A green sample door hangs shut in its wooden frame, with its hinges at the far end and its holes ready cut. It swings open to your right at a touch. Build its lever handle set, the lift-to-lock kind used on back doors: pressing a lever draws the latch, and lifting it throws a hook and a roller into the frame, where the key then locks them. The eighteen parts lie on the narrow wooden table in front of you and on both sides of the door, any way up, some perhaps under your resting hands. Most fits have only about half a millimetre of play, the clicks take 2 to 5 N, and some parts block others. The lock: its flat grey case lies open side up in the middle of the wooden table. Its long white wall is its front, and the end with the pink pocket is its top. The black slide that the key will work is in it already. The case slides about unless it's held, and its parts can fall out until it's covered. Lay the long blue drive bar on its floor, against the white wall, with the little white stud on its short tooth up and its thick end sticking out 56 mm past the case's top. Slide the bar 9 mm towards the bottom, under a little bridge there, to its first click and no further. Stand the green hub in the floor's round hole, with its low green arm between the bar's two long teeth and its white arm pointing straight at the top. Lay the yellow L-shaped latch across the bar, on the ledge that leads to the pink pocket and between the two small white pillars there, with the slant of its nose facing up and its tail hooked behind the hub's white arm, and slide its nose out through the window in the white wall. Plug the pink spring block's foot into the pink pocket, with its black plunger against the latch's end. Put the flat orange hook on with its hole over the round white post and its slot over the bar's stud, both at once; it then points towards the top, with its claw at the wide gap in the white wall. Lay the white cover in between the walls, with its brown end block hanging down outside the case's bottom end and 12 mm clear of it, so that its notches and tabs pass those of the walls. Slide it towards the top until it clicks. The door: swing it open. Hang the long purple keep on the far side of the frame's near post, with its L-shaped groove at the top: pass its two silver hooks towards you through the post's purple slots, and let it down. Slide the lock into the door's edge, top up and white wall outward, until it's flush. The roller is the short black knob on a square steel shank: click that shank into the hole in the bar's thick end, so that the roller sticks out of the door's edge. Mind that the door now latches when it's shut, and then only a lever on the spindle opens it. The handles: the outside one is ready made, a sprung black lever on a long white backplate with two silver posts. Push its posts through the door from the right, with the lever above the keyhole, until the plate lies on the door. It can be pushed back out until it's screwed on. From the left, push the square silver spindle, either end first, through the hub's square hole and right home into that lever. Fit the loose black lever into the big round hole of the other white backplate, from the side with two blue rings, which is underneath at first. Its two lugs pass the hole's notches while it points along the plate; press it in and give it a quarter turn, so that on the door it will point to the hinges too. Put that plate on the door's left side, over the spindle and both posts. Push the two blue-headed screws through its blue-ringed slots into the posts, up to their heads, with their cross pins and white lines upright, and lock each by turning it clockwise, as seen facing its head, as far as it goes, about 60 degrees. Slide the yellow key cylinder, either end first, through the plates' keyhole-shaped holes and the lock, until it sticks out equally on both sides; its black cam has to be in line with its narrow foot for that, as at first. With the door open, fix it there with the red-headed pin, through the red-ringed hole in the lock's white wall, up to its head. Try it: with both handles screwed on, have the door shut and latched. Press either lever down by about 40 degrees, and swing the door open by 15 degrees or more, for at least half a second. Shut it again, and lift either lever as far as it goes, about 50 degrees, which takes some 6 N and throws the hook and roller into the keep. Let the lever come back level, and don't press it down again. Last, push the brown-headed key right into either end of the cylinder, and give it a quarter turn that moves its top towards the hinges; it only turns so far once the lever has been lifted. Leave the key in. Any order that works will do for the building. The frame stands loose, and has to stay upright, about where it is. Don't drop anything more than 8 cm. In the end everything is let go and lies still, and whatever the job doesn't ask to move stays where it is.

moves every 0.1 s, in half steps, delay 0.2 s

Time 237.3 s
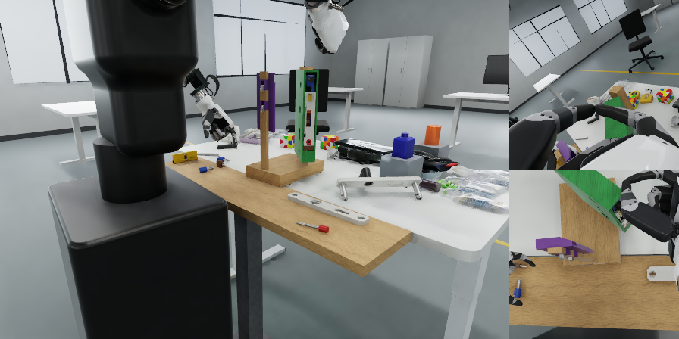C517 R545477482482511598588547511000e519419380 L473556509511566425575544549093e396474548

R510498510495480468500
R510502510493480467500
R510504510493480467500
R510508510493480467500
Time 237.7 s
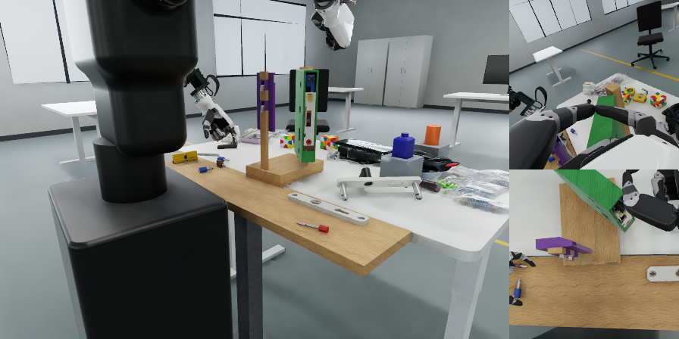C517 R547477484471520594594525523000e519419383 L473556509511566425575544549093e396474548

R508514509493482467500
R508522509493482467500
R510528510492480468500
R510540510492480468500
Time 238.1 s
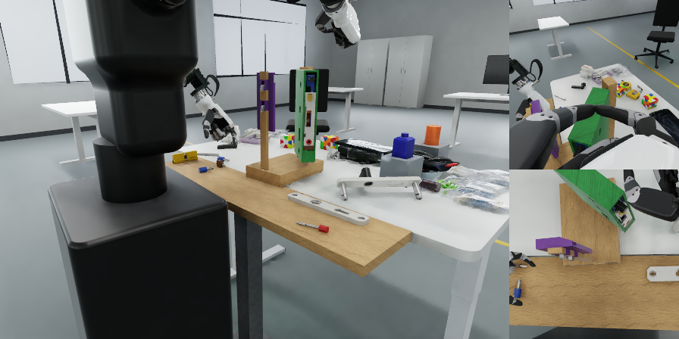C517 R549478485465532588593504536000e520419387 L473556509511566425575544549093e396474548

R508546509493480467500
R508564509492482471500
R508574509493484474500
R505564504495488481500e533550510
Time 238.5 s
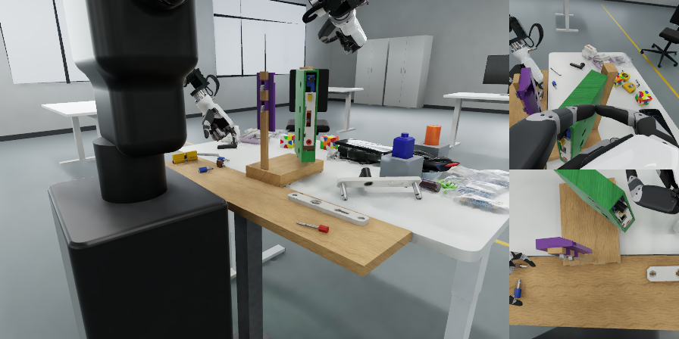C517 R551486487462545581586484549000e523423393 L473556509511566425575544549093e396474548

R503566502494490485500e534556499
R514574498496494486500
R511584499496492486500
R500558503497492490500
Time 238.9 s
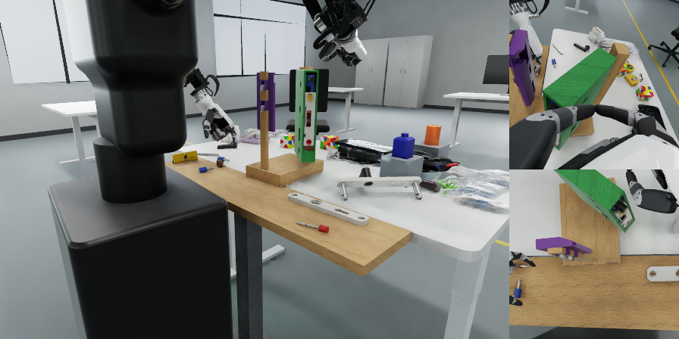C517 R552498488462553576578473557000e529432397 L473556509511566425575544549093e396474548

R500556503496494489500e520550500
R501564506496492486500e520560500
R512584494494494488500
R504560498496496492500
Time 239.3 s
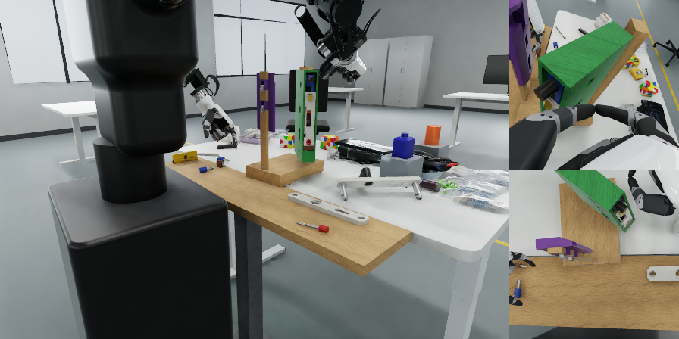C517 R552510489463558573571467562000e532441400 L473556509511566425575544549093e396474548

R498556503497494490500
R501564506498490486500e509564505
R501580506497490485500e508578503
R507564495496496492500
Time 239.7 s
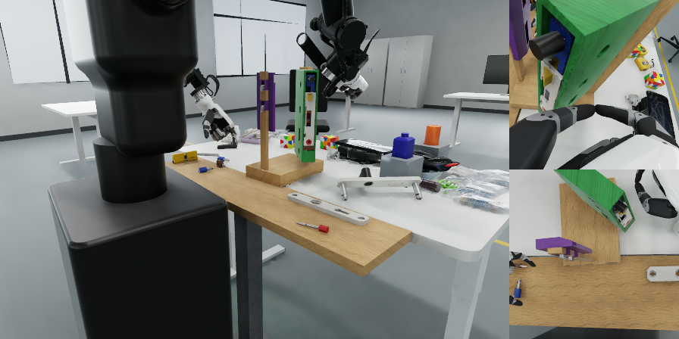C517 R554522489465562570565462566000e535451403 L473556509511566425575544549093e396474548

R501560498496494492500
R501564506497492488500
R498578506496490486500e494576508
R495558503497492490500e495560496
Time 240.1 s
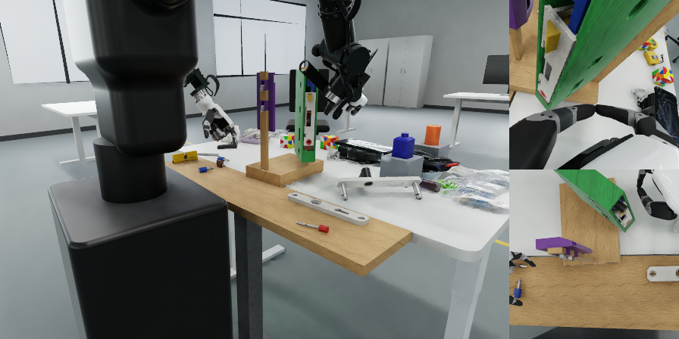C517 R555534489467566567558458570000e535463404 L473556509511566425575544549093e396474548

R502560497496496492500
R502560501496494489500
R496558505497494490500
R495550503498494493500e483558499
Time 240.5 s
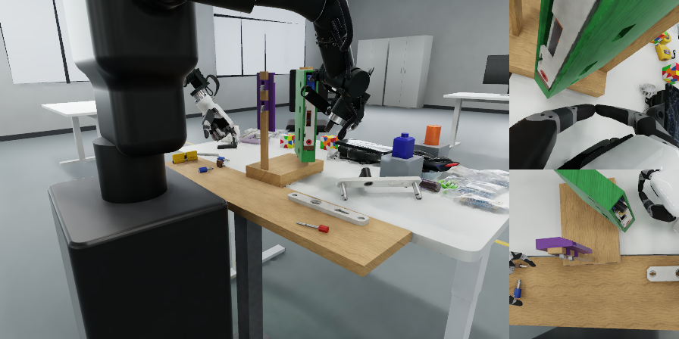C517 R556545490470570564551455573000e534475405 L473556509511566425575544549093e396474548

R495540503498494493500e485550493
R492532494
R484520498
R480510502
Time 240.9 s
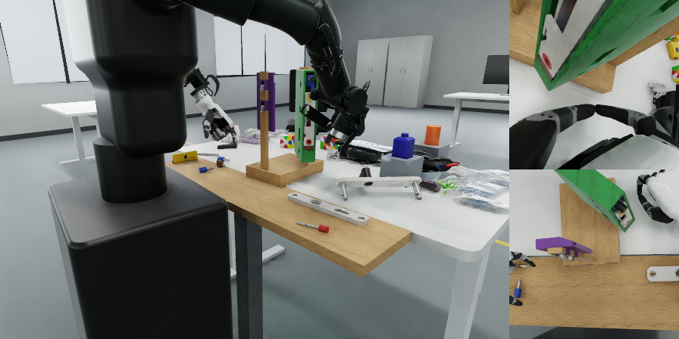C517 R556554490471573562545453576000e531484405 L473556509511566425575544549093e396474548

R483508502500498497500
R486506502e498512483
R489506501e499514479
R495514491
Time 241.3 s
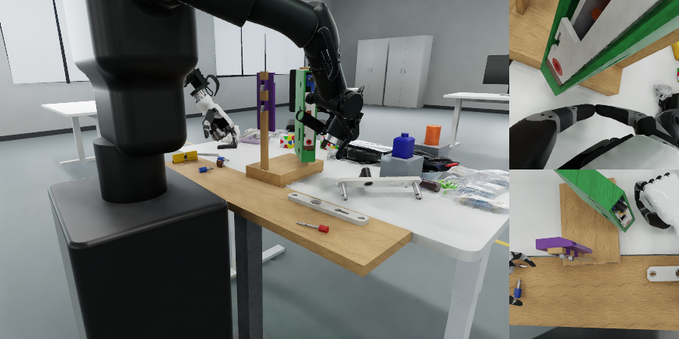C517 R552556491472573562544453576000e531485405 L473556509511566425575544549093e396474548

R491510495
R494502501
hold
Re499506489
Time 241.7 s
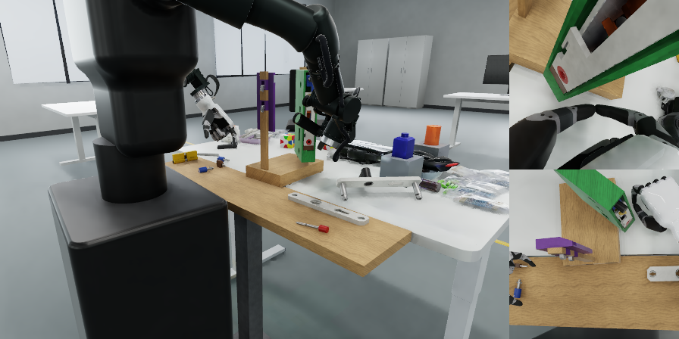C517 R550557490472573562544453576000e530487403 L473556509511566425575544549093e396474548

Re499506489
R502504494
hold
R500496503
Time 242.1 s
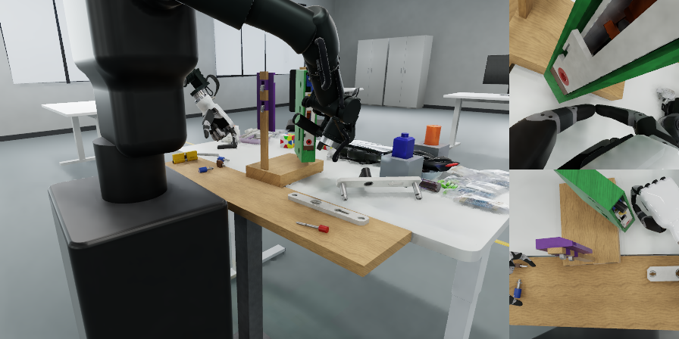C517 R550558490472574561544453576000e530488402 L473556509511566425575544549093e396474548

R500496503
hold
hold
hold
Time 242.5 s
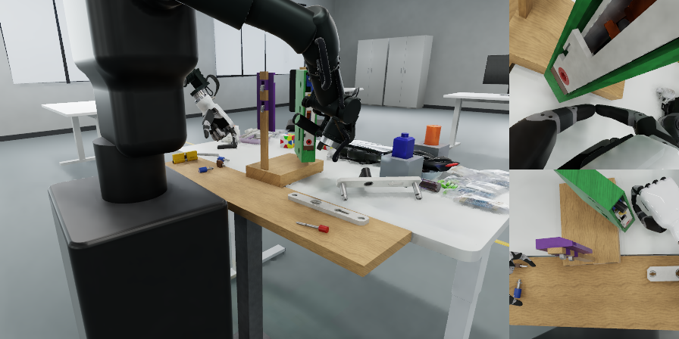C517 R550557490472574562544453576000e530488402 L473556509511566425575544549093e396474548

hold
R488500499
R477500497500498497500
R470498496
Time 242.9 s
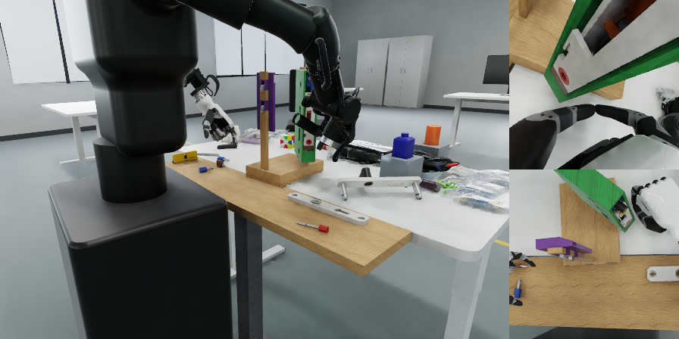C517 R550557490472574562544453576000e530488401 L473556509511566425575544549093e396474548

R471496495
R462498496e501502476
R454498497e501506473
R451504494
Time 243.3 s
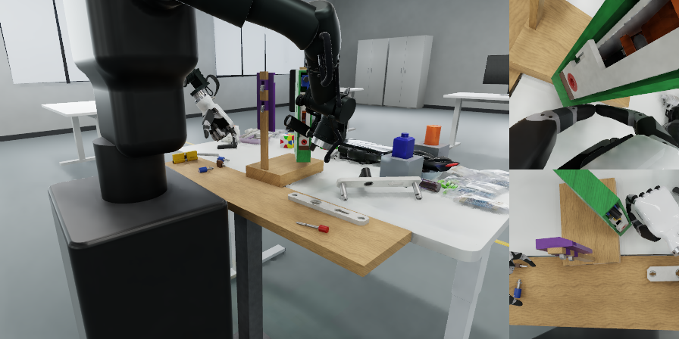C517 R544557490472574561543452577000e531486400 L473556509511566425575544549093e396474548

R458502498
R468500502
R481504498
R483502499
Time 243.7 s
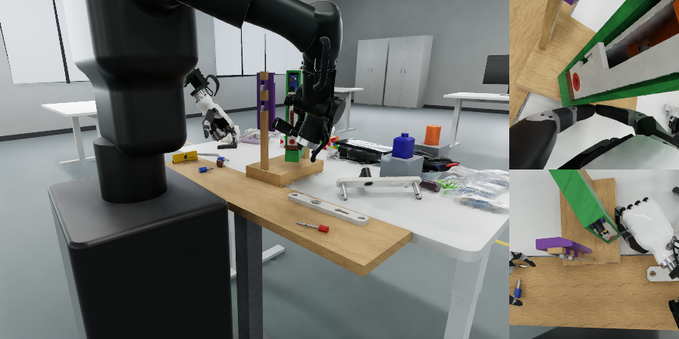C517 R535557490472574561543452577000e531488396 L473556509511566425575544549093e396474548

R485500503e494514482
R483500502e494516482
R485508496
R486504499
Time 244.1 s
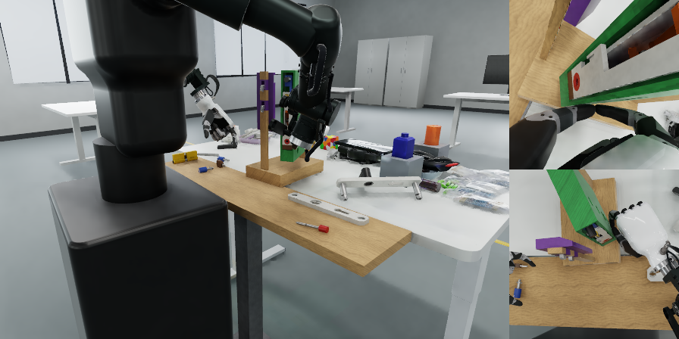C517 R532556491472574562542452577000e530490394 L473556509511566425575544549093e396474548

R488500503
R485500503e491518483
R486498504e489524479
R491510493
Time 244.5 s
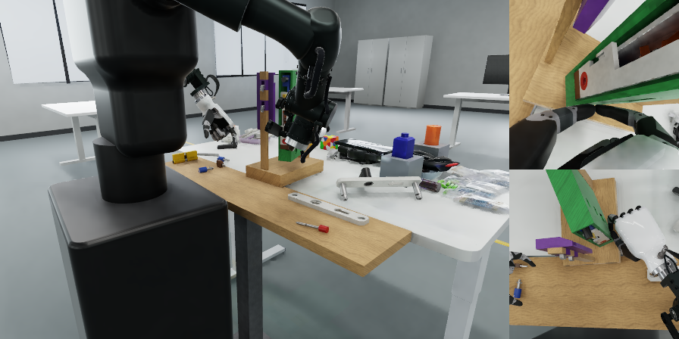C517 R530557491473574562543452577000e530491392 L473556509511566425575544549093e396474548

R497508495
hold
hold
hold
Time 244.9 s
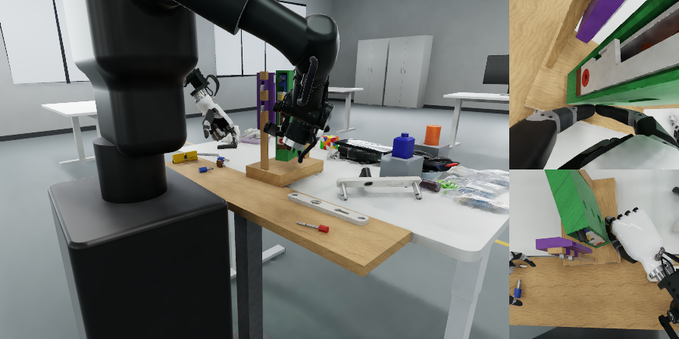C517 R528557490472574561543453577000e528494390 L473556509511566425575544549094e396474548

R492500504
R485500506
R478498508
R477498510e487522490
R477498510500500503500e484526485
R474510500
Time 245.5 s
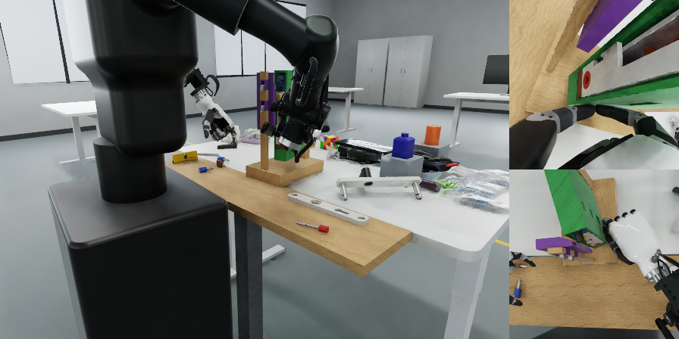C517 R526557492473574562543452577000e528494390 L473556509511566425575544549094e396474548

R476506504
R479500511
R484500508e483522489
R485500506e481526485
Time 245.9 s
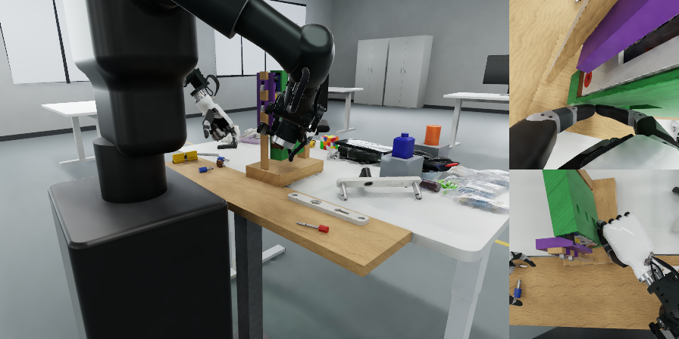C517 R523557493472574561544453577000e526498389 L473556509511566425575544549094e396474548

R479508501
R479506504
R481500508
R481500508e484520495
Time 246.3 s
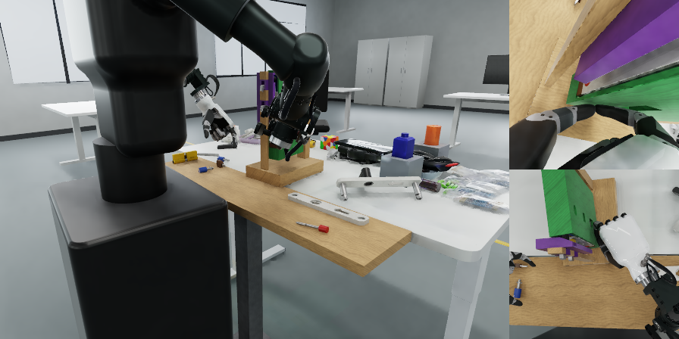C517 R522557494473574561545453576000e523501387 L473556509511566425575544549094e396474548

R481500508e481522492
R482504504
R487504500
R493500502
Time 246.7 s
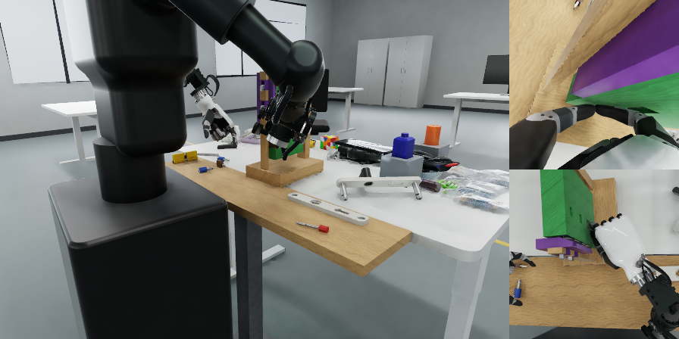C517 R520557495473574561544453576000e522503387 L473556509511566425575544549094e396474548

R493500502
R493500502
R493500502
R494500501
R494500501
R515486484499502502514
R534472466496506502509
R543472465496506499506
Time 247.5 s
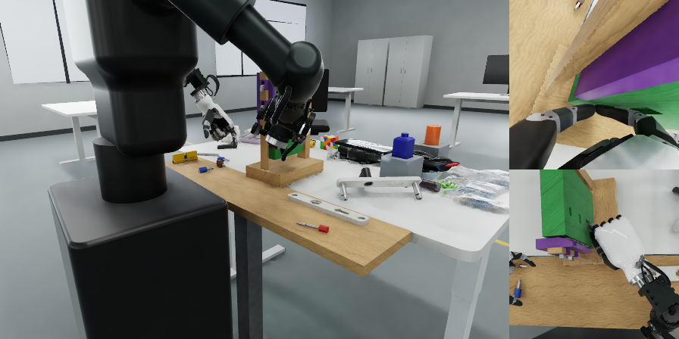C517 R519557495472574561544453577000e522503386 L473556509511566425575544549094e396474548

R545442475493514499525
R547408479488522503525
R555390479486526502529
R560396476483528502519
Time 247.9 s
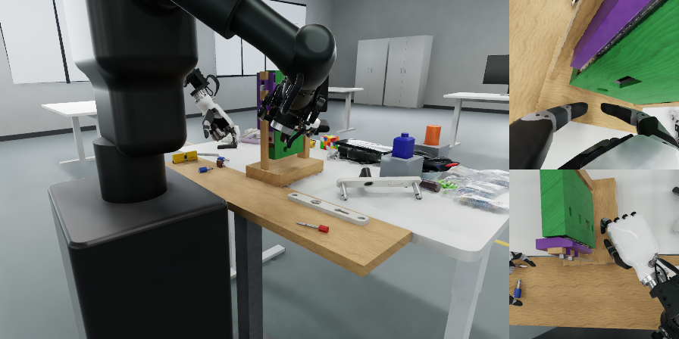C517 R526548489475577559552459575019e525496380 L473556509511566425575544549094e396474548

R561414477483530502511
R561432477483532502505
R561454477482532504500
R560466479482532504500e542280592
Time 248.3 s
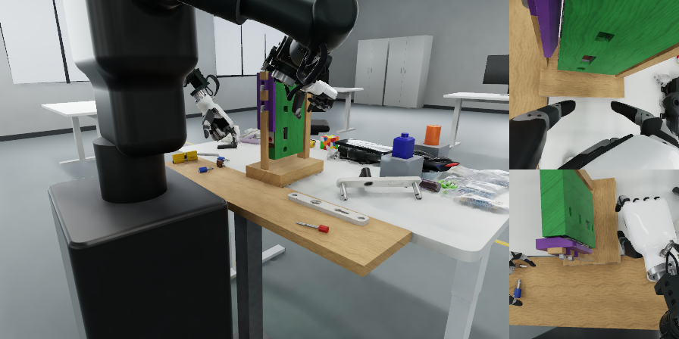C517 R538530484485583554569470566038e531483378 L473556509511566425575544549094e396474548

R595440486484538495500e520288600
R610434487483544492500e496318596
R610446490482544491500e481364589
R586458504486534492500
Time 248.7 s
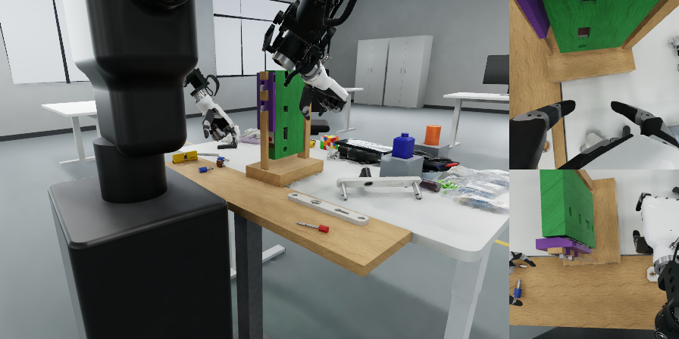C517 R546532477487590542583487554039e536460389 L473556509511566425575544549094e396474548

R560500501487528497500
R552532492486526502500
R537530496489518501500
R529540495490516503500
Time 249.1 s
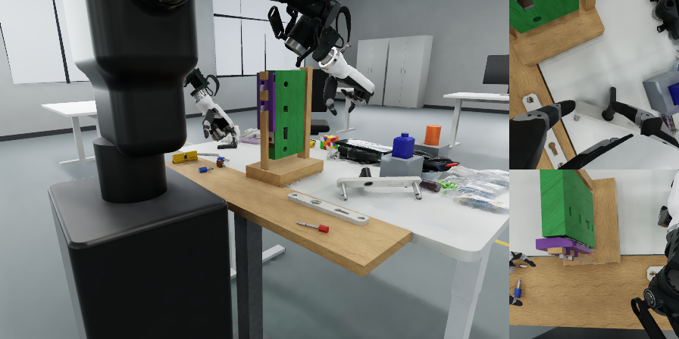C517 R562530474498595532594491532039e533445403 L473556509511566425575544549094e396474548

R529556492490516503500e489522553
R530568488488516503500e487532559
R516540502494508501500
R512544501494508501500
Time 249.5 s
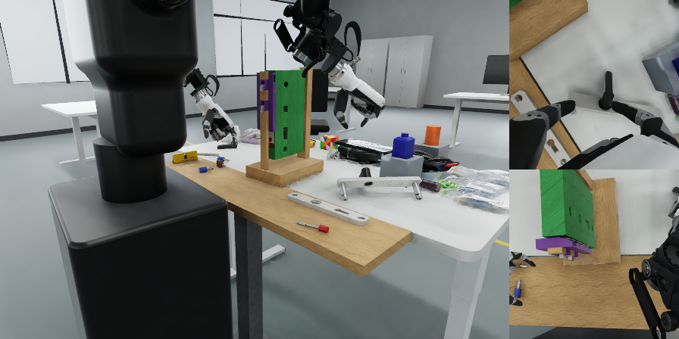C517 R570540471500597525598495519039e532448412 L473556509511566425575544549094e396474548

R519560492493512502500
R519572489492512504500e483546548
R512554491493510502500e480530545
R505536509497504500500
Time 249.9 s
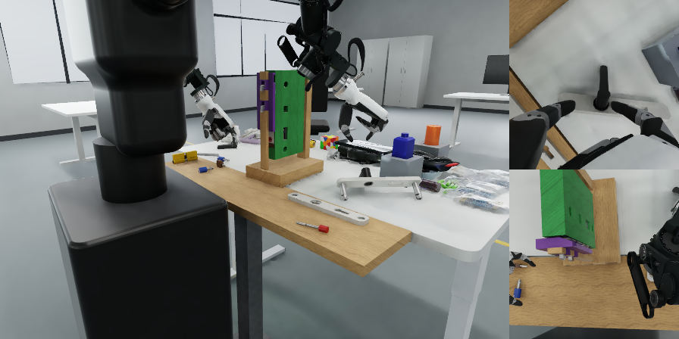C517 R574550470501598520599497512039e530455418 L473556509511566425575544549094e396474548

R509536502497506500500
R511540493496506502500
R507532495496504502500e484526523
R507526495497504500500e484518523
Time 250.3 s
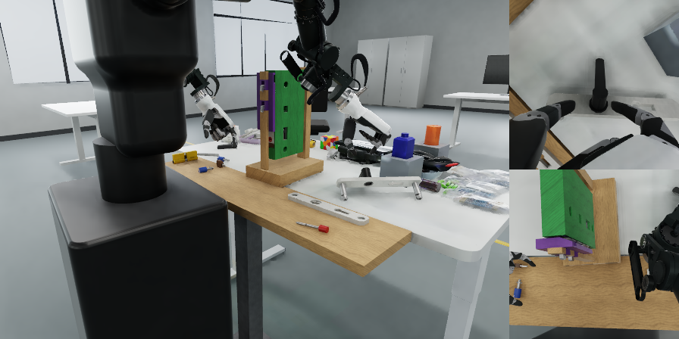C517 R576558470501598517600498507039e527462424 L473556509511566425575544549094e396474548

R502516507498502499500
R502514504
R503514500499502502500
R504512498
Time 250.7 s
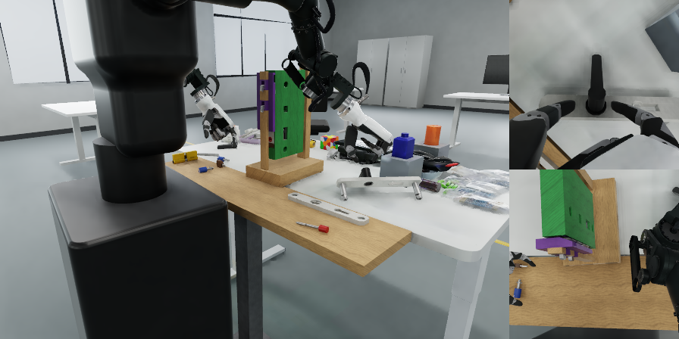C517 R578563469501599515600498504039e525466427 L473556509511566425575544549094e396474548

R505512497499504502500
R502512497
R501508498
R501504498e491502511
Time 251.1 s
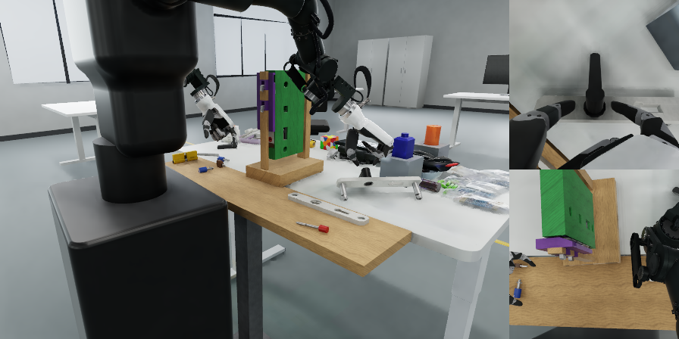C517 R578565469500599515600500503039e525469428 L473556509511566425575544549094e396474548

Re491498511
R499496507
R501496506
hold
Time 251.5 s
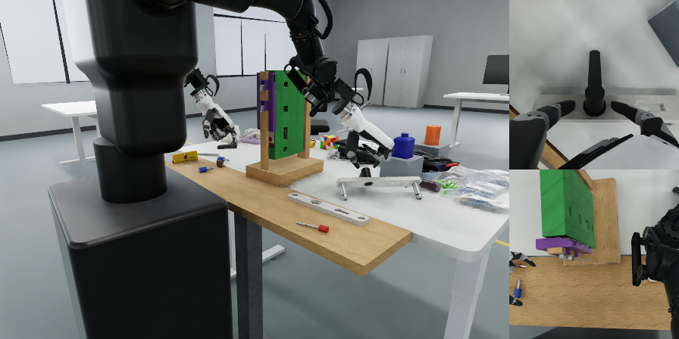C517 R578566469500599514600500502039e524469429 L473556509511566425575544549094e396474548

hold
hold
hold
R500504500
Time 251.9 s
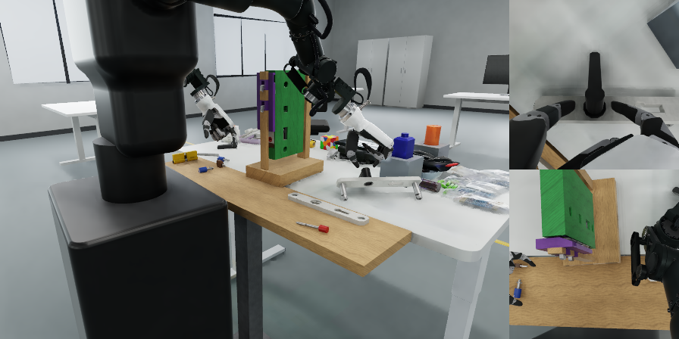C517 R578566469500599514600500502039e524469429 L473556509511566425575544549094e396474548

R500510500
R498514499
R498514499
R498514499
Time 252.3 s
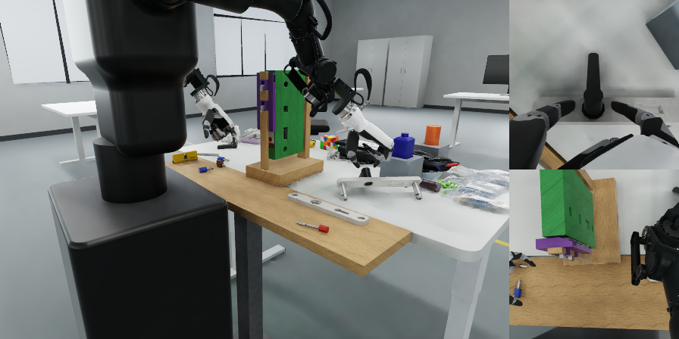C517 R579567469500599515600499502039e523470429 L473556509511566425575544549094e396474548

R498514499
R498516499498500499500
R498510499
R496512499
